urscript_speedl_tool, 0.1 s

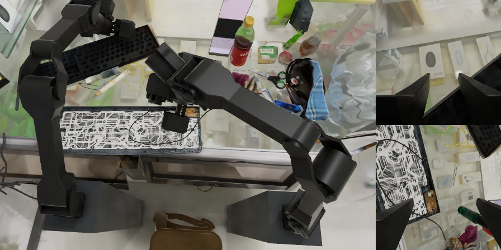R -24 638 312, -21 91 37, 23 -32 92, 85. L -250 764 627, 13 84 53, 97 0 -24, 38. Camera 785, 1 94 34, 100 -1 0

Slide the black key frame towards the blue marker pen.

speedl(in_tool([0.000, 0.000, 0.000, 0.00, 0.00, 0.00]), a=5) # right
rq_move(1) # right
speedl(in_tool([-0.013, 0.042, -0.009, -0.04, -0.06, 0.10]), a=5) # left
rq_move(143) # left
